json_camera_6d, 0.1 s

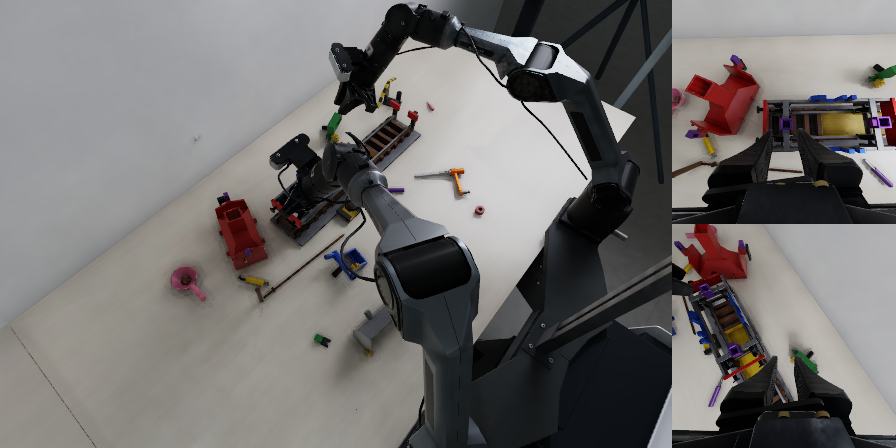R 13 -267 920, -52 53 67, -28 -85 45, 23. L -68 -60 834, -38 16 91, 67 -63 39, 33. Camera 797, 0 -52 -85
{"right": {"position": [0.013, -0.267, 0.920], "rotation": [-0.808, -0.047, -0.587, -0.280, -0.846, 0.453], "gripper": 0.023}, "left": {"position": [-0.068, -0.060, 0.834], "rotation": [-0.640, -0.757, -0.130, 0.669, -0.633, 0.390], "gripper": 0.033}}

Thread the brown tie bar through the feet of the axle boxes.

{"right": {"position": [0.013, -0.267, 0.920], "rotation": [-0.809, -0.047, -0.586, -0.279, -0.847, 0.453], "gripper": 0.023}, "left": {"position": [-0.065, -0.060, 0.833], "rotation": [-0.647, -0.753, -0.124, 0.670, -0.638, 0.380], "gripper": 0.033}}
